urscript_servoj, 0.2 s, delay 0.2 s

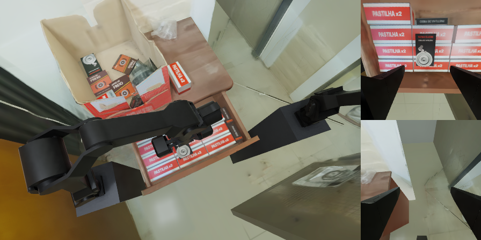R joints 0 70 74 -44 -1 0, 352 -397 285, 77 2 -64, 1 -100 -1, 86. L joints -81 107 71 -54 0 -87, 52 73 30, 0 0 -100, 10 -99 0, 78. Camera -72 121 647, 31 -10 -95, -31 -95 0
servoj([-0.0036, 1.2193, 1.2904, -0.7692, -0.0186, 0.0023]) # right
rq_move(0) # right
servoj([-1.4053, 1.8681, 1.2375, -0.9385, -0.0001, -1.5134]) # left
rq_move(24) # left

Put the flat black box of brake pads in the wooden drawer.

halt
